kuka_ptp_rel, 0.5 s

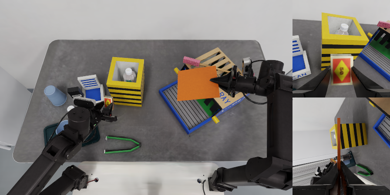R joints -15 89 92 -70 -67 22, 349 -237 321, 39 84 -38, -17 -34 -93, 4. L joints -29 48 44 -24 -6 -17, 279 168 242, 80 -33 -50, -25 -94 23, 36. Camera 2 8 893, 43 1 -90, 2 -100 0

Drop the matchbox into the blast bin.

R: GRIP(0.0)
L: PTP_REL {A1 4.80, A2 5.28, A3 -8.72, A4 33.41, A5 4.45, A6 9.90}
L: GRIP(36.0)
